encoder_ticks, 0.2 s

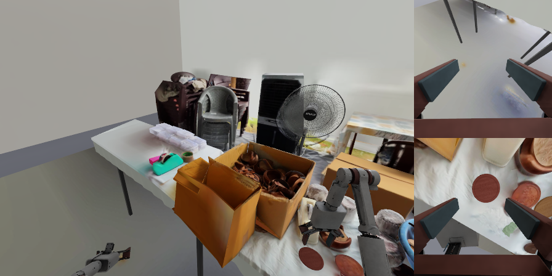R joints 136 -76 -85 -87 8 133 -3, 544 -414 105, 1 0 -100, -9 -100 0, 78. L joints -80 -88 102 -103 13 45 -18, 646 397 -81, 75 0 -66, 2 -100 2, 78. Torso joints 515. Base. Head 0 24. Camera 102 -2 746, 91 0 -42, 0 -100 0
3594,1179,1082,1057,2141,3564,2018,78,1135,1047,3206,881,2193,2563,1838,78,515,0,0,2048,2048,2326

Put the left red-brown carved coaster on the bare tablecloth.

3594,1179,1083,1057,2142,3563,2017,78,1135,1047,3206,881,2193,2563,1838,78,515,3,1,2051,2048,2326
